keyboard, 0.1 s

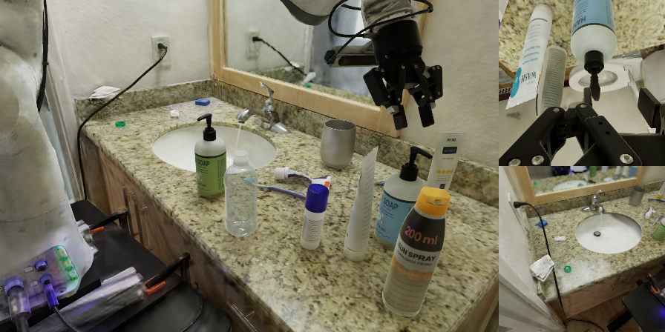R 274 186 533, 15 81 -57, 96 1 28, 50. Camera 400, 0 45 89, 100 -1 0

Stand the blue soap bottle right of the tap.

> a1 s1 e1 x1
